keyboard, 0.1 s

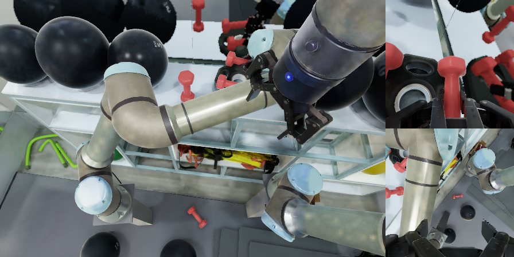R 128 362 208, -10 99 7, 52 11 -85, 87. L 188 661 628, -39 78 50, 33 -39 86, 27. Camera 1629, -2 89 46, 100 2 0

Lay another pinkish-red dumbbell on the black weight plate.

L> f1 x27
